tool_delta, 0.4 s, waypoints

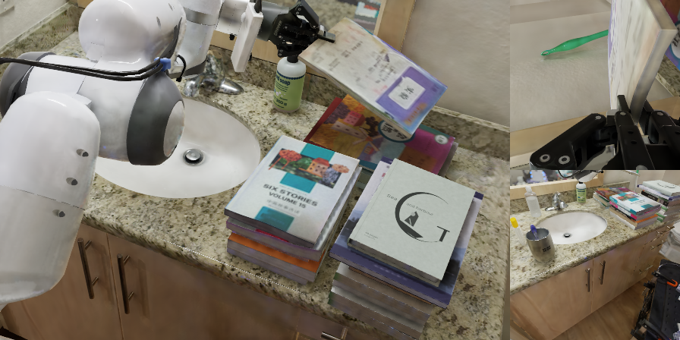R 188 562 981, 97 22 -8, -20 97 15, 15. Camera 813, 6 68 73, 100 -8 0

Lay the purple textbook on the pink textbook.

R521568561510491492485
